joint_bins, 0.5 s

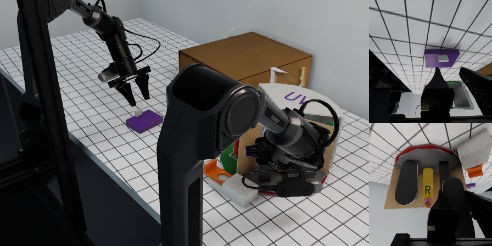R joints 1 93 -48 76 45 68, 353 -152 121, 42 66 -63, -84 54 1, 43. L joints 19 100 -56 -34 63 -57, 292 311 74, 9 -47 -88, 99 15 2, 45. Camera -207 -587 626, 51 68 -53, 80 -60 0

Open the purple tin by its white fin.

134 133 127 135 123 124 0 129 129 128 129 128 128 112
